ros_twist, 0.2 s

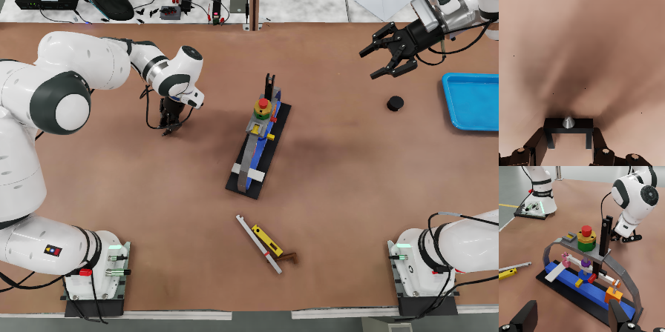R 447 -284 401, -21 80 -57, 97 26 1, 69. L 473 356 19, -25 43 -87, -87 -50 0, 46. Camera -88 36 1046, 36 0 -93, -1 -100 0

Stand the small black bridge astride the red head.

right_twist: {linear: {x: 0.000, y: 0.000, z: 0.000}, angular: {x: 0.00, y: 0.00, z: 0.00}}
right_gripper: {position: 0.070}
left_twist: {linear: {x: 0.004, y: -0.026, z: 0.165}, angular: {x: -0.20, y: 0.09, z: -0.08}}
left_gripper: {position: 0.006}
